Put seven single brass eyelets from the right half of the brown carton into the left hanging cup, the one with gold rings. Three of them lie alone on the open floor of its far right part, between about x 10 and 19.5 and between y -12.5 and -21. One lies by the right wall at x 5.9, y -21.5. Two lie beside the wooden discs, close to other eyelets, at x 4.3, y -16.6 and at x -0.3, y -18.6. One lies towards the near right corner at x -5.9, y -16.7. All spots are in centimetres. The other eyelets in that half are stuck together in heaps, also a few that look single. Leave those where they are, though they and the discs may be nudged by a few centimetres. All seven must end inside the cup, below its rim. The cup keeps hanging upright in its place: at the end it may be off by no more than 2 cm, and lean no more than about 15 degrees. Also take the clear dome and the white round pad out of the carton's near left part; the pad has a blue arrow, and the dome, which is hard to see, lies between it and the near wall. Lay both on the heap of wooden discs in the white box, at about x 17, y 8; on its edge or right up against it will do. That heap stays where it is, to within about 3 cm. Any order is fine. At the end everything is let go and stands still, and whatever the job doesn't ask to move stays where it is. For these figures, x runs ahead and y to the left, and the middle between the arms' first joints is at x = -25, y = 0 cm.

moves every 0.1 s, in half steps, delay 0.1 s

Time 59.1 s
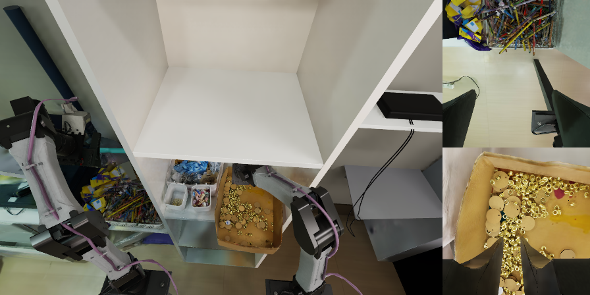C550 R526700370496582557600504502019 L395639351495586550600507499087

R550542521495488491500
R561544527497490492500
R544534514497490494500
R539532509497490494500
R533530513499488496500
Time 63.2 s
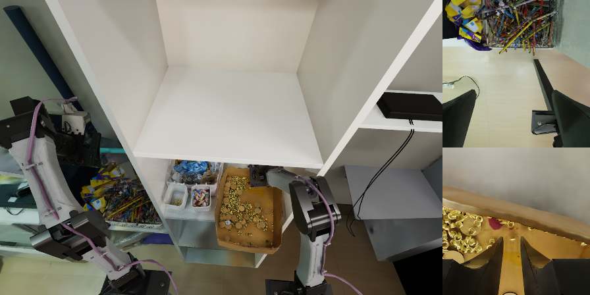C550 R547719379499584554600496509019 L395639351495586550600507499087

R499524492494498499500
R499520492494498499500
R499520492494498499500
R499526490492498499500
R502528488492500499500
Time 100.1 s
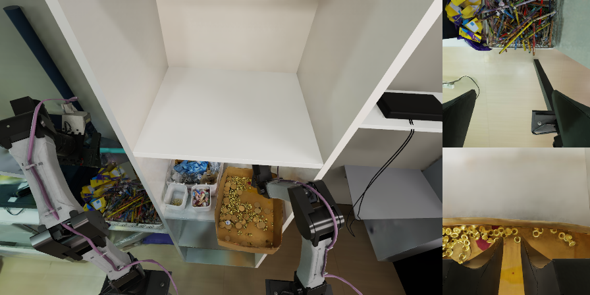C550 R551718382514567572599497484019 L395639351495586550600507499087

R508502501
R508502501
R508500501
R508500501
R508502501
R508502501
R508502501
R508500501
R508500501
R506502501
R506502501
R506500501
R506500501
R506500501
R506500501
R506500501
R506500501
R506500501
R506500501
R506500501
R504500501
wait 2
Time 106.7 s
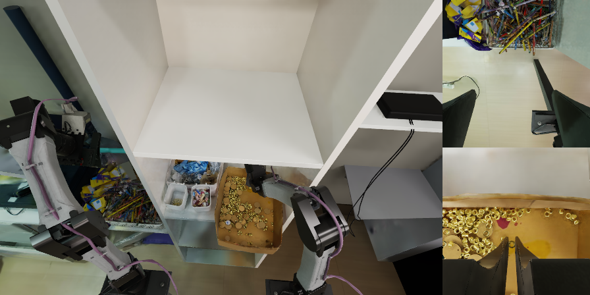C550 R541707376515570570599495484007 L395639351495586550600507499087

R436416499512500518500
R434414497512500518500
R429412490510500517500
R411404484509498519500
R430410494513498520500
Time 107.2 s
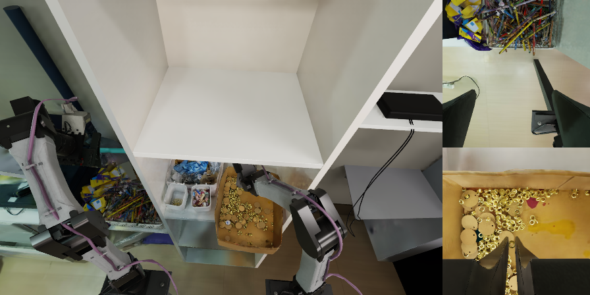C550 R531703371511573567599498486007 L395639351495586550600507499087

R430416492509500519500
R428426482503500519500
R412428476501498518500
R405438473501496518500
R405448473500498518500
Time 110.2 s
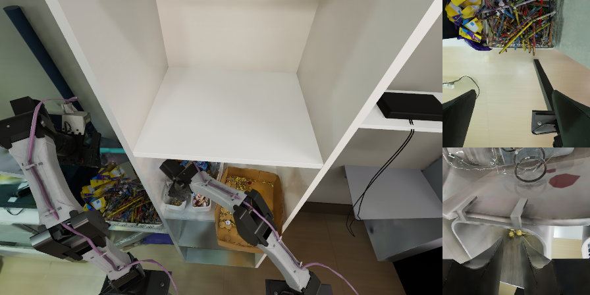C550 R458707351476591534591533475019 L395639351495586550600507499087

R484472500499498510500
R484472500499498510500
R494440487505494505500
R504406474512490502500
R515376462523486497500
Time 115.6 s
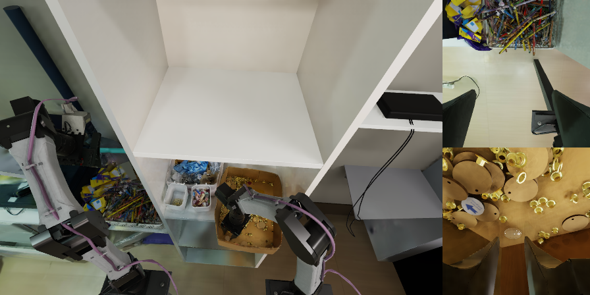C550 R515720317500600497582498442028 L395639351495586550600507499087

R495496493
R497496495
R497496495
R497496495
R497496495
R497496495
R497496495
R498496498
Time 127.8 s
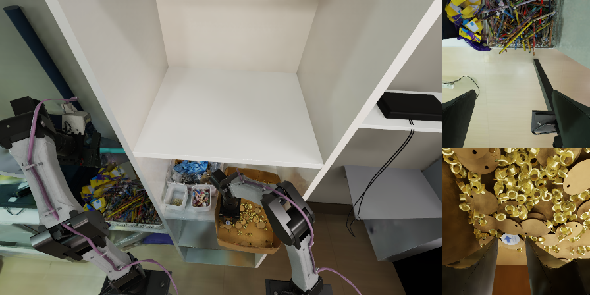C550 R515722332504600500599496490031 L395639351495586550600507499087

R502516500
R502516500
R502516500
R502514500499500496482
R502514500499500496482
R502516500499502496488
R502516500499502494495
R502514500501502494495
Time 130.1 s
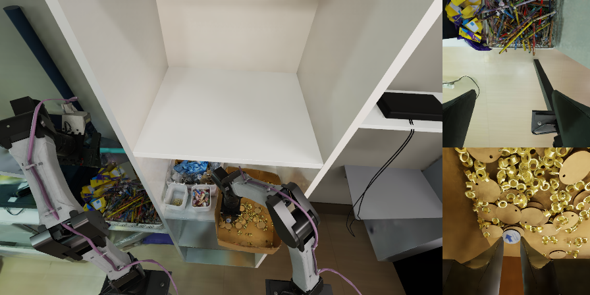C550 R515714332501600503600499490019 L395639351495586550600507499087

R452382570554502503500
R455382577559506500500
R462384582563510499500
R468384582563512499500
R470392583563514497500
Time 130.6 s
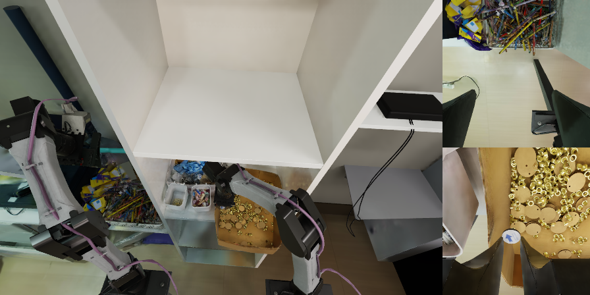C550 R508702341501596527600501492019 L395639351495586550600507499087

R468398586563514495500
R470410587562516492500
R472424589558518490500
R475440595554522487500
R476454598550522487500
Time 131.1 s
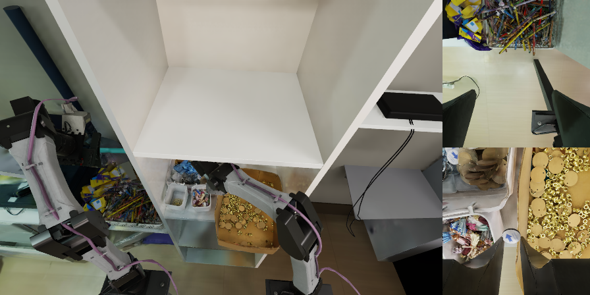C550 R502692356507582556599499488019 L395639351495586550600507499087

R483460580542520490500
R475466577527516494500
R465472580516512498500
R459480581510510501500
R473512563500510502500
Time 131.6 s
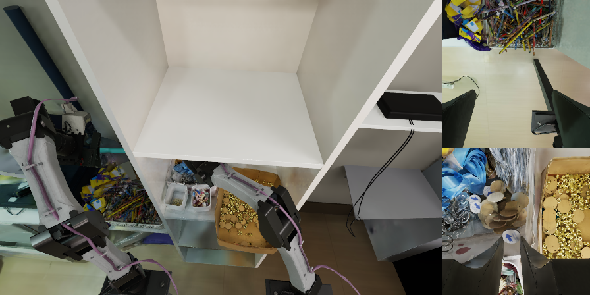C550 R495691371516573567598496481019 L395639351495586550600507499087

R487534553493510505500
R491530535493508507500
R489532521491504509500
R484530512490504511500
R484512510494504511514
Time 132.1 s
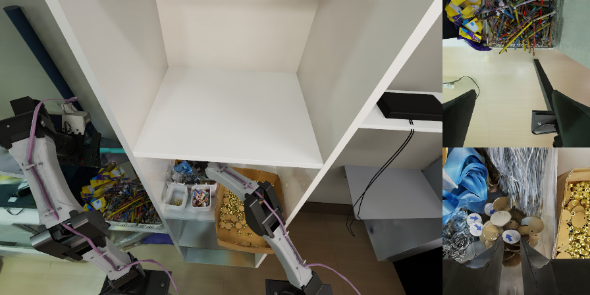C550 R494702378519578560597493479019 L395639351495586550600507499087

R489498509499504508514
R489482509503504506509
R488474511507504507500
R491476509507504507500
R491478509505504507500
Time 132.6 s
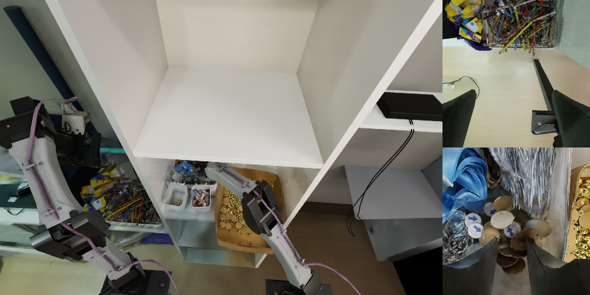C550 R493706378518580557598493479032 L395639351495586550600507499087

R492440501514504504500
R493402495524502503500
R510368473532502502500
R527338453542502502500
R519354464538502503500
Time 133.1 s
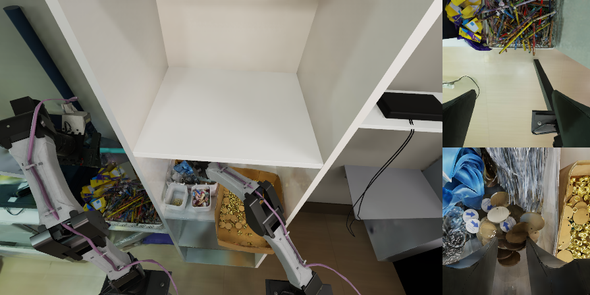C550 R495699374517577562598494480032 L395639351495586550600507499087

R532388462528498502500
R547434454517492496500
R554458447509490493500
R548454458503480492492
R545452468497472495492
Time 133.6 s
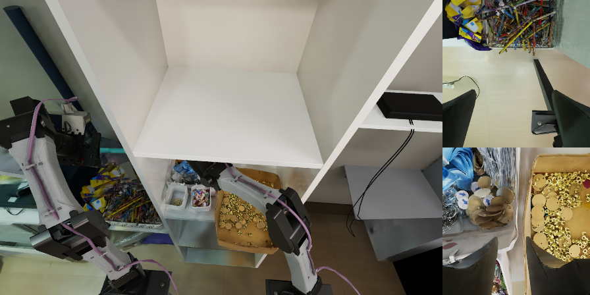C550 R502690366515572568599495484030 L395639351495586550600507499087

R541462469491462495491
R538472471487456494495
R534480472485452492500
R530486474485450492500
R532488476485448490500
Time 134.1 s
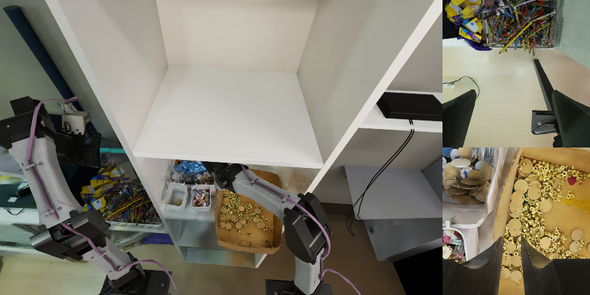C550 R511690360505579561599488508020 L395639351495586550600507499087

R535488479487448490500
R539488481487448490500
R541488481487446490500
R543490482487446490500
R547492480487446490500
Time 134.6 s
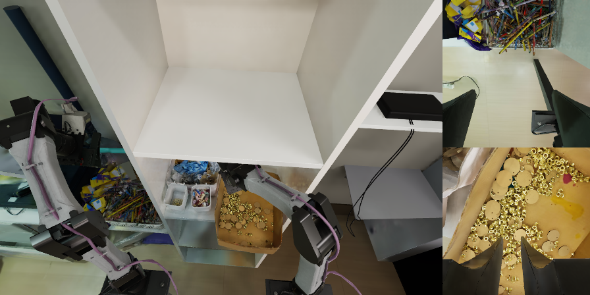C550 R520695358496587550591483538020 L395639351495586550600507499087

R549494481489444490500
R551494483489444490500
R551494483489444490500
R551496483491444491500
R553500481491444491500
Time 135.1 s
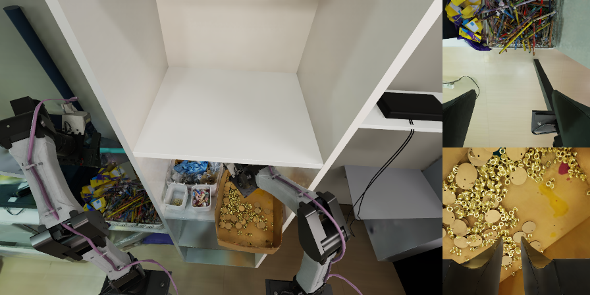C550 R533700357491593536573482565020 L395639351495586550600507499087

R555500481491442491500
R555506481491442491500
R555510481491442491500
R556520477487444490500
R556528477485446492500
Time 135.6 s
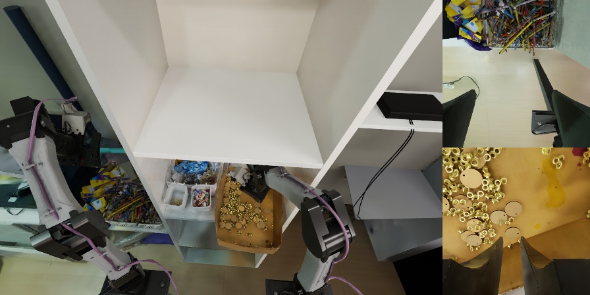C550 R546706354490597522548485587020 L395639351495586550600507499087

R539520483489456494500
R535524483489460494500
R531528482488464496500
R533530480488470496500
R527524483488474496500
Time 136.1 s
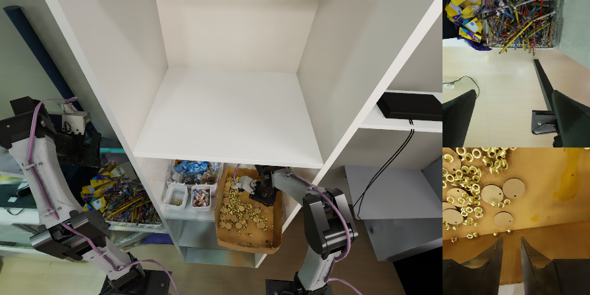C550 R555711351491599512525490596020 L395639351495586550600507499087

R516520488492480499500
R509518493496484499500
R507518493496488501500
R506516497498492502500
R504514499500494502500
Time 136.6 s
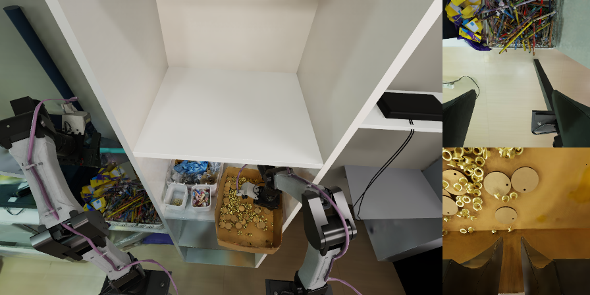C550 R559716350492599507514494599020 L395639351495586550600507499087

R502514498
R500514498
R499510496
R499506496
R496500497
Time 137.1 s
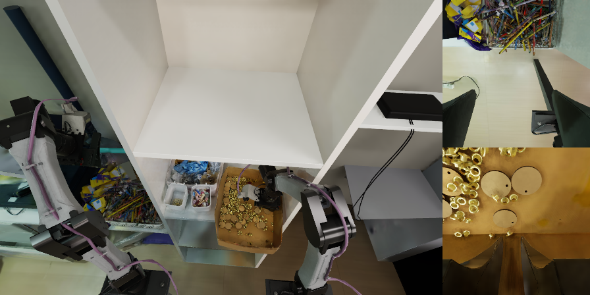C550 R560719350492599507513494599020 L395639351495586550600507499087

hold
R496500499
R496500499
R496500499
R496500499
R496500499
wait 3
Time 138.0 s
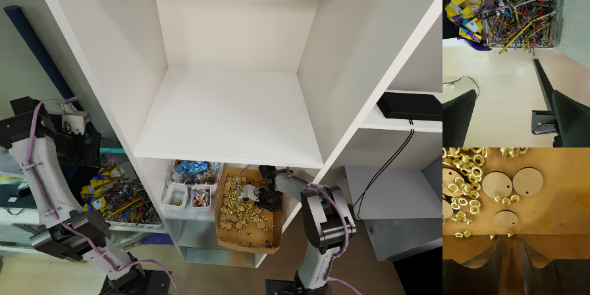C550 R559719349491599507512494599020 L395639351495586550600507499087

hold
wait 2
R500506502498498500500
R499512504
R499516506
R497514504498500500500
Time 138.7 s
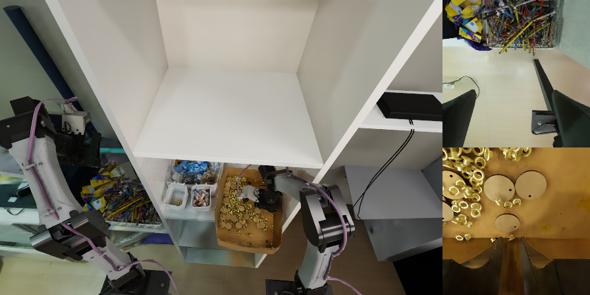C550 R559721349491599505512496599020 L395639351495586550600507499087

R498512500496500499500
R499514496496500499500
R496510497496500501500
R496508497
R496508497
R496508499496500501486
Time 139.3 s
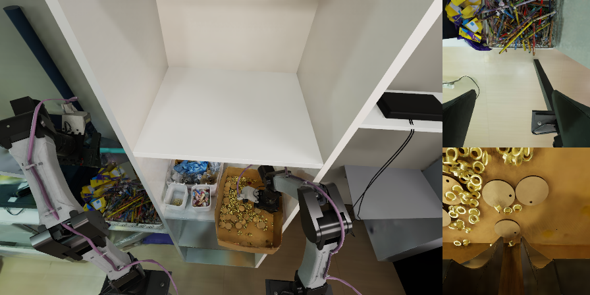C550 R559722349491600504512497599020 L395639351495586550600507499087

R496508499496500501486
R496508497496500501494
R496506497
R496506497
R496506497
R496506497496500501505
R496506497
R496506497
R496506497
R496506497
R496506497
R496506497
R496506497
R497484506504500503500
R496460516514500504500
R487432518516500504500
R479404521515502506500
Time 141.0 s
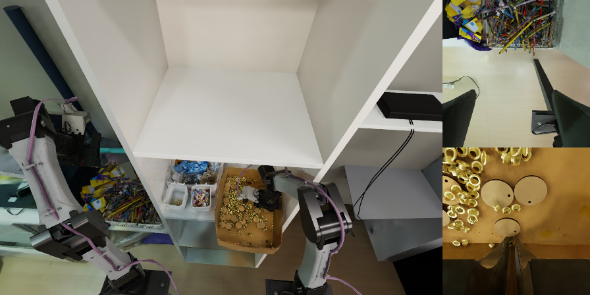C550 R559722350491599505512496599007 L395639351495586550600507499087

R444392523516514512500
R413390532522526519500
R396402520519534523500
R398416508513540524500
R417430503509540521500
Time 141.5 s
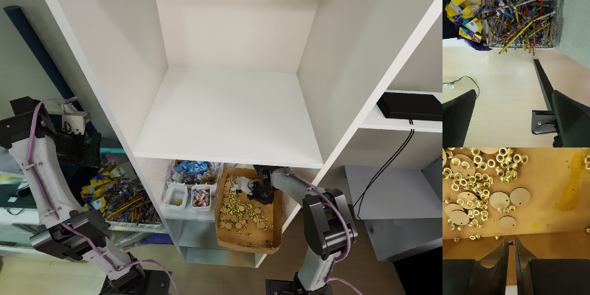C550 R549708351485598512520491598007 L395639351495586550600507499087

R417432501507540523500
R413428502509542525500
R417428505509538523500
R415426502509540525500
R411426504508542527500
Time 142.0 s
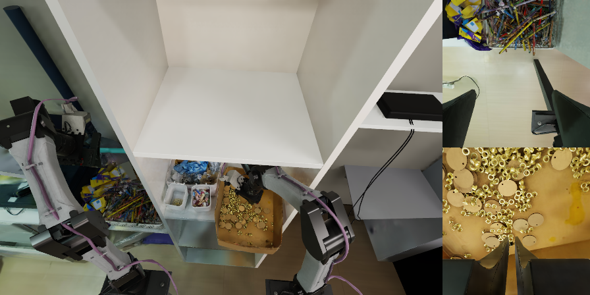C550 R535703349478597515541495591007 L395639351495586550600507499087

R417428505511538526500
R410422506512538528500
R408418506512540528500
R414420506511538526500
R413424504509540525500
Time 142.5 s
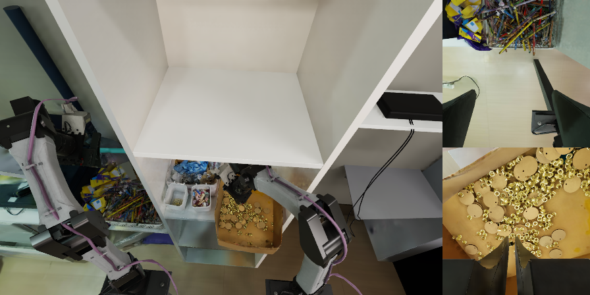C550 R519698346471593521560501580007 L395639351495586550600507499087

R410430506509544525500
R424438508509538521500
R422446509507542519500
R417454513506546517500
R427460514506540515500
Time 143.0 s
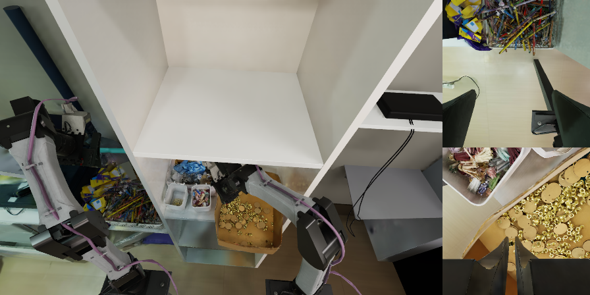C550 R504692344465589528574509567007 L395639351495586550600507499087

R425468514504544515500
R421468519506548515500
R429466520508542513500
R425466518506546513500
R420466521504552513500
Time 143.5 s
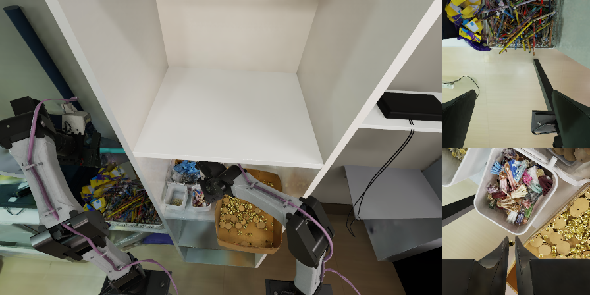C550 R492691343465588533584514552007 L395639351495586550600507499087

R435468519507542511500
R436472513505546511500
R434470513505552511500
R419468513504558515500
R418468511504560517500
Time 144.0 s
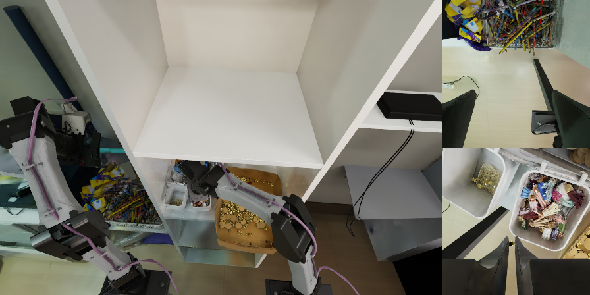C550 R478690343470587540593519530007 L395639351495586550600507499087

R421470513504562517500
R425470518503564519500
R437486532493558521500
R449504547483550522500
R460526555477540523500
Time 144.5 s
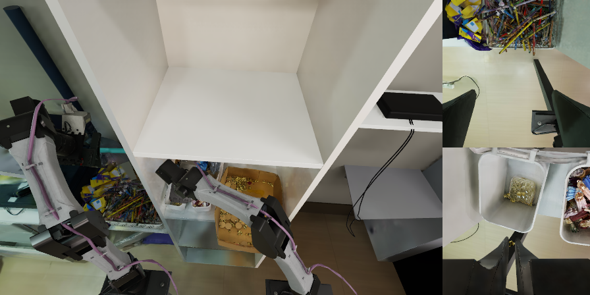C550 R463691343476587543596526500007 L395639351495586550600507499087

R466542556474534525500
R477526537481524520500
R470520524487518518500
R461516521491514521500
R465502517496510518514
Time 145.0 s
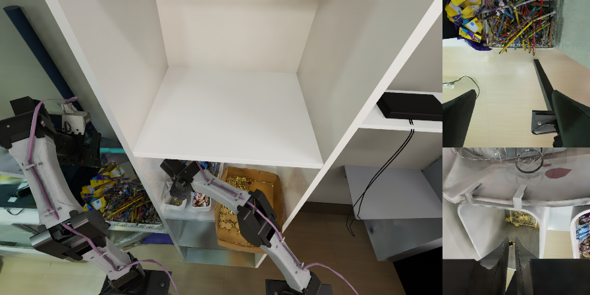C550 R459703350474591533592534479007 L395639351495586550600507499087

R477496509497508510513
R484480512503508508509
R486472514505506507500
R488472512505506507500
R488472512505506507500
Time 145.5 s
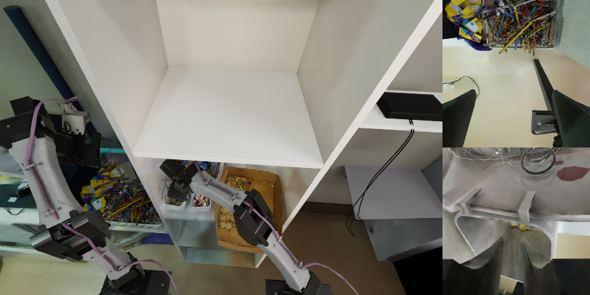C550 R457706350473591530591535477019 L395639351495586550600507499087

R500440500512502502500
R510406487518496499500
R522376473531492494500
R527344467545488494500
R544348462552488487500
